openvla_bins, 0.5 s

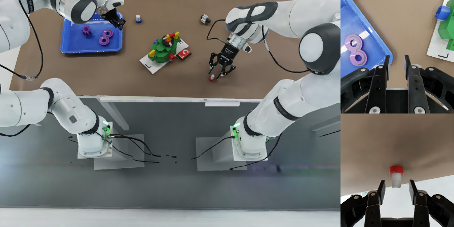R 225 -198 1079, -45 74 50, 78 60 -18, 45. L -242 -407 982, 12 10 99, 84 52 -15, 25. Camera 1001, 1 -31 -95

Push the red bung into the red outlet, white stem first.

128 129 128 128 128 128 132 128 128 128 128 128 128 71
